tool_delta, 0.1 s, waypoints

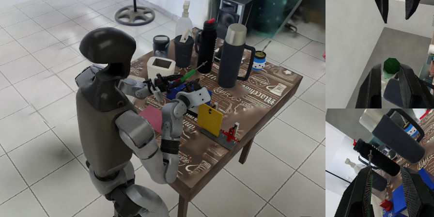R 130 637 755, 58 1 81, 48 81 -35, 29. L 69 662 808, 90 -42 -10, 39 90 -20, 16. Camera 864, 0 71 70, 100 0 0

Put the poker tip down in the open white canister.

R500499500500500500501 L485490490492487504484
